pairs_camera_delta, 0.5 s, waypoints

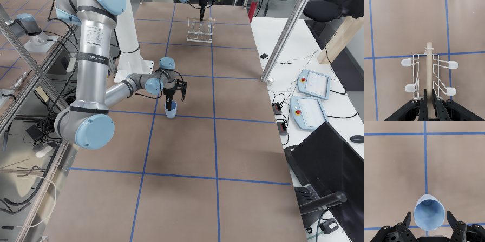R -71 -100 1157, 0 59 81, -8 81 -59, 88. L 170 -881 1623, -2 57 82, -12 81 -57, 14. Camera 1005, 1 -57 -82

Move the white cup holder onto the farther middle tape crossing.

R: position x=-3 y=-11 z=-114 | L: position x=+5 y=-5 z=-62 rotation rx=+0.4 ry=+0.2 rz=-0.2 grip=-14
